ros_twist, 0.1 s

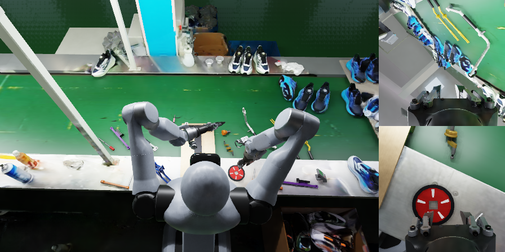R 317 -274 77, 0 1 -100, 43 -90 0, 54. L 514 -132 274, 47 -86 -18, 50 43 -75, 29. Camera -192 33 1330, 54 2 -84, 3 -100 -1

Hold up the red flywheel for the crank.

right_twist: {linear: {x: -0.017, y: -0.002, z: -0.159}, angular: {x: -0.06, y: 0.17, z: 0.01}}
right_gripper: {position: 0.054}
left_twist: {linear: {x: 0.000, y: 0.000, z: 0.000}, angular: {x: 0.00, y: 0.00, z: 0.00}}
left_gripper: {position: 0.028}
